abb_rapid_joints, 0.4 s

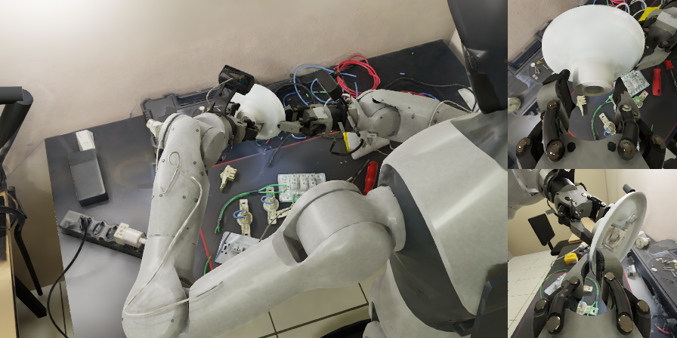R joints -42 -74 26 -75 -39 -40 -7, 395 179 207, 3 98 18, 98 0 -18, 9. L joints 91 -24 -98 -120 18 -23 -45, 416 250 218, 54 -59 -61, -73 -68 1, 56. Camera -300 470 1119, 54 -18 -82, -32 -95 0
T_ROB_R: MoveAbsJ [-41.7,-74.4,25.5,-74.9,-39.0,-39.6,-7.3], vmax, fine, tool0;
T_ROB_R: g_MoveTo 8.8;
T_ROB_L: MoveAbsJ [91.4,-23.7,-97.8,-120.2,17.5,-22.8,-45.4], vmax, fine, tool0;
T_ROB_L: g_MoveTo 55.6;

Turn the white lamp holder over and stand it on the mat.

T_ROB_R: MoveAbsJ [-41.6,-74.5,25.3,-74.8,-39.0,-39.7,-7.6], vmax, fine, tool0;
T_ROB_R: g_MoveTo 34.3;
T_ROB_L: g_MoveTo 14.3;
